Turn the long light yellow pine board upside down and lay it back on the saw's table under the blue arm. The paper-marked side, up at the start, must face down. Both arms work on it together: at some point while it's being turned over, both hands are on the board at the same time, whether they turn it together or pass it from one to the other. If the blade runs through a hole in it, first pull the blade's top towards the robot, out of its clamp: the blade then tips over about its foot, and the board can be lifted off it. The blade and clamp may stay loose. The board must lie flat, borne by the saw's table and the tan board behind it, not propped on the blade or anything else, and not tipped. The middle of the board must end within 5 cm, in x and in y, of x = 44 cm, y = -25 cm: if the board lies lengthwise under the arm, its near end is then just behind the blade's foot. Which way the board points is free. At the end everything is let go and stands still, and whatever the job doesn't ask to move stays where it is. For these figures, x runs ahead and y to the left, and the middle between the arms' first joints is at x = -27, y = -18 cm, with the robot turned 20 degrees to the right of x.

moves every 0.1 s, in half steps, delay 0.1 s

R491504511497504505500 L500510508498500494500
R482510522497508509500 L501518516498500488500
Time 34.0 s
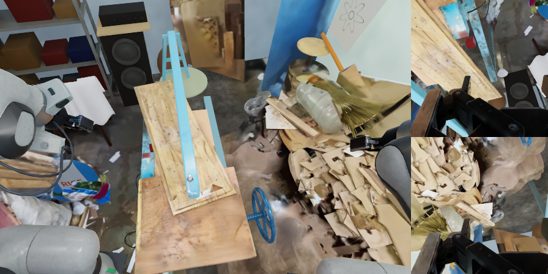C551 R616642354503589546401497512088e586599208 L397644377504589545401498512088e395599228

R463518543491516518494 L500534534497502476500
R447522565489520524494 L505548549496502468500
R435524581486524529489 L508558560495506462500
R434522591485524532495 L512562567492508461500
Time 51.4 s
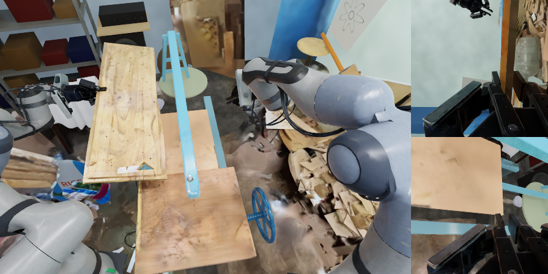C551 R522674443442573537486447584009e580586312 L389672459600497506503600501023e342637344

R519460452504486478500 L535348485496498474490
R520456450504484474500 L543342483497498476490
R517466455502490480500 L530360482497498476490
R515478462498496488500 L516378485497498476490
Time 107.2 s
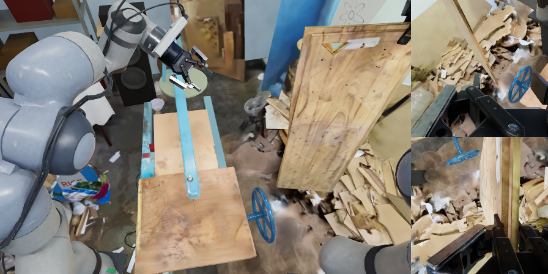C551 R613573383494599509514492599015e597575289 L501625410579551467444538426066e421579317

L587512469467478483500
L584512468468480485500
L587516463468480485500
L587518463466480485500
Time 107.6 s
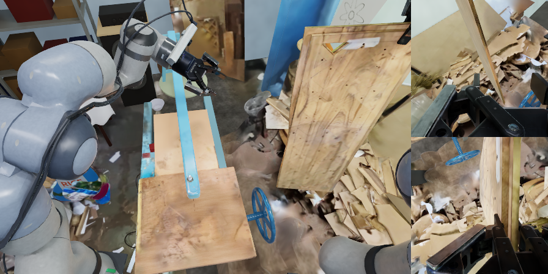C551 R613573383494599509514492599015e597575289 L516627407587538469456533416066e423580316

L589520462466480485500
L563516468474486489500
L563522468474486491500
L568522469474486489500
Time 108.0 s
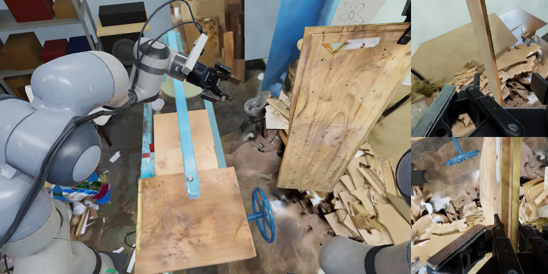C551 R613573383494599509514492599015e597575289 L526630404592528471464527411066e425580314

L580526467471484488500
L561524469477488493500
L565532467477490494500e511502495
L567532467477488493500
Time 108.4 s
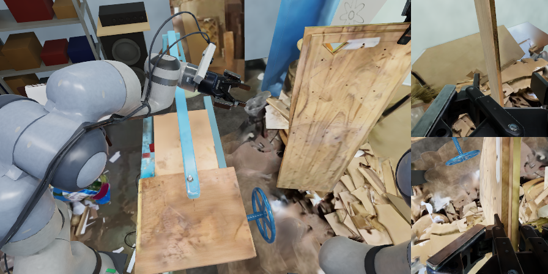C551 R613573383494599509514492599015e597575289 L536633402595520475471521407066e429581314

L575534466476488491500
L556528472481490493500
L556534472484492495500
L560536471483492493500
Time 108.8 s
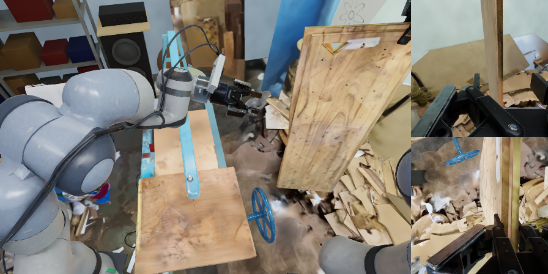C551 R613573383494599509514492599015e597575289 L547638398597513478477514404066e433583314

L568540469483490493500
L557536468488492495500
L553536469491494497500
L546528471492496496500
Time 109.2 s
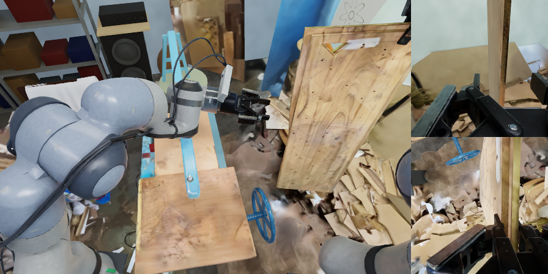C551 R613573383494599509514492599015e597575289 L556644396598507482482508402066e438586315

L540524475492496496500
L539522476493496498500
L533516479496496499500
L530512480
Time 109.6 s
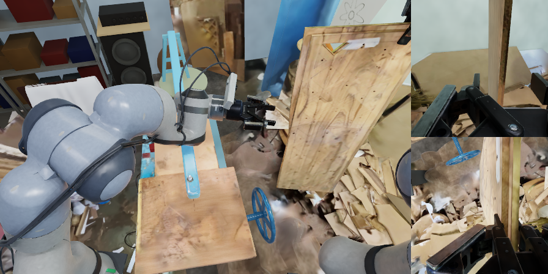C551 R613573383494599509514492599015e597575289 L561648394599504484484505401066e441588315

L528508481496498501500
L526508484
L528508483
L528510483498498501500
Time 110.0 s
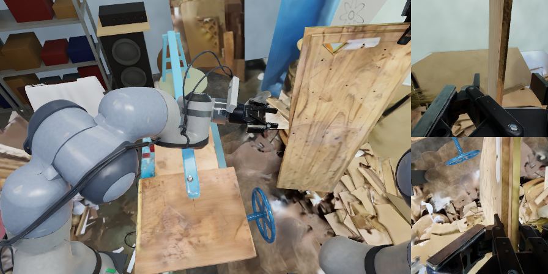C551 R613573383494599509514492599015e597575289 L563650393599503485485504401066e442588315

L530510482
L524506484
L521502485
L517498488
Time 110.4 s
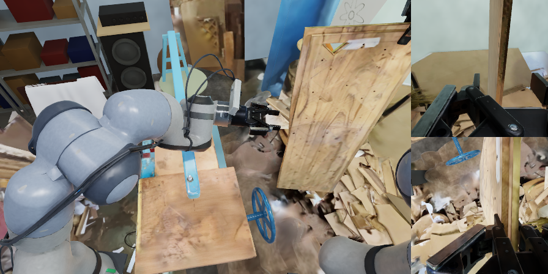C551 R613573383494599509514492599015e597575289 L565651392599503485485504401066e443589315

L515496489
L513496488
L513498488
L513498488
L513498488
L513498488
L513498488
L511498488
L508498491
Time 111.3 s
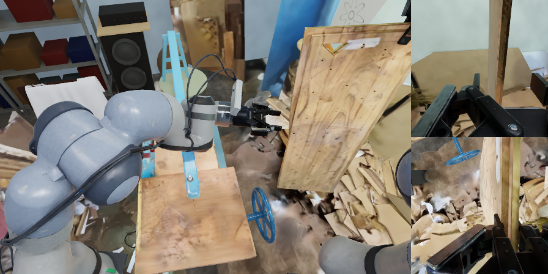C551 R613573383494599509514492599015e597575289 L566651392599503485485504401066e444589315

L503498495
hold
L498496501
L498496501
L498496501
L498496501
L498496501
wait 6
L510512499497500499500
L522528497
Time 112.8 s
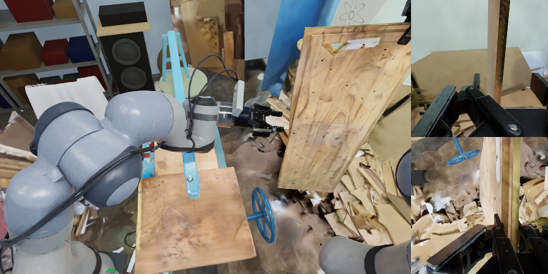C551 R613573383494599509514492599015e597575289 L567651391599503486485504401066e445590314

L542550495
L560570492
L557566495499502498500
L561566496501502497496
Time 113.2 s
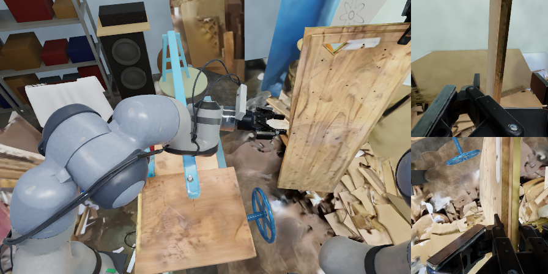C551 R613573383494599509514492599015e597575289 L571655390599502486486501401066e447592315

L560558498
L556550499506502498500
L544538501508502498500
L539532503508502498500
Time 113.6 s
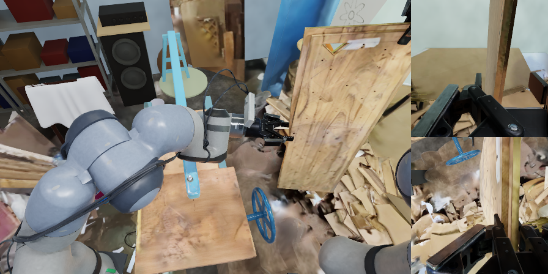C551 R613573383494599509514492599015e597575289 L579663388599502486486500401062e454598316

L534528502506500498500
L530526503506500498500
L528526502
L523524501
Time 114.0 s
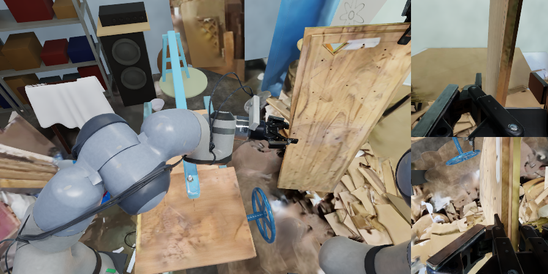C551 R613573383494599509514492599015e597575289 L583666388599502485485500401062e457601317

L524522503
L524522503
L524522503
L520520502
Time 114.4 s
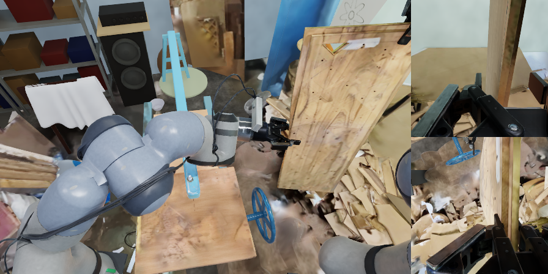C551 R613573383494599509514492599015e597575289 L585667388599502485485500401062e458603317

L515518502
L511516503
L508514504
L506510505
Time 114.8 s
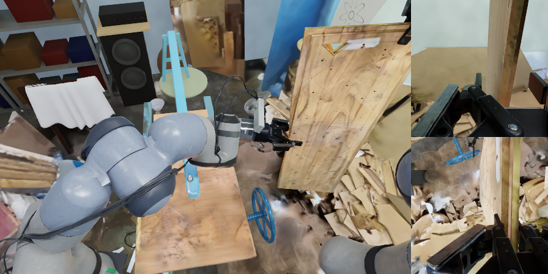C551 R613573383494599509514492599015e597575289 L587668388599502485485501401062e459604317

L504508505
L503506503
L501506504
L501508504
L501508504
L501508504
L501508504
L501508504
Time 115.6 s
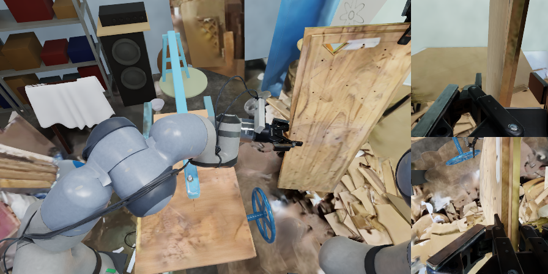C551 R613573383494599509514492599015e597575289 L587668388599502485485501401062e460605317

L501506504
L501504504
L501500504
L499498504
